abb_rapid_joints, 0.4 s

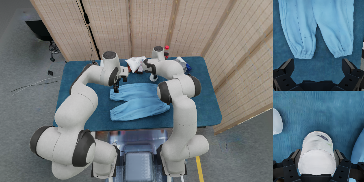R joints 11 38 -3 -98 3 135 51, 663 -159 64, -1 0 -100, -100 -1 1, 59. L joints -18 -19 3 -140 1 120 29, 421 140 288, 0 -1 -100, -100 -1 1, 85. Camera -102 9 1216, 46 0 -89, -2 -100 -1
T_ROB_R: MoveAbsJ [10.9,38.1,-3.4,-98.3,2.9,135.4,50.9], vmax, fine, tool0;
T_ROB_R: g_MoveTo 59.0;
T_ROB_L: MoveAbsJ [-17.7,-19.1,2.8,-139.5,0.8,120.3,29.1], vmax, fine, tool0;
T_ROB_L: g_MoveTo 84.9;

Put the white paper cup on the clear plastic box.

T_ROB_R: MoveAbsJ [10.9,39.0,-3.4,-98.4,2.8,137.0,51.0], vmax, fine, tool0;
T_ROB_R: g_MoveTo 59.1;
T_ROB_L: g_MoveTo 85.0;
